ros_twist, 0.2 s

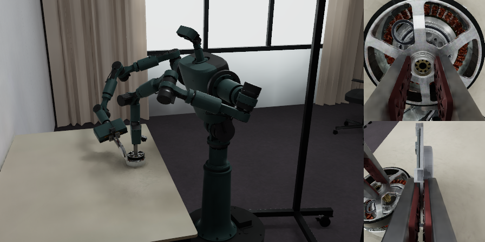R 585 -40 96, -18 89 -42, 97 10 -20, 2. L 514 3 66, 3 -1 -100, 21 98 0, 15. Base. Camera 951 1658 844, -36 -87 -34, -92 38 0

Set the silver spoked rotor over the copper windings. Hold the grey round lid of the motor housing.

right_twist: {linear: {x: 0.000, y: 0.000, z: 0.000}, angular: {x: -0.01, y: -0.01, z: 0.00}}
right_gripper: {position: 0.000}
left_twist: {linear: {x: 0.000, y: 0.000, z: -0.033}, angular: {x: 0.00, y: 0.00, z: 0.00}}
left_gripper: {position: 0.000}
cmd_vel: {linear: {x: 0.000, y: 0.000}, angular: {z: 0.00}}
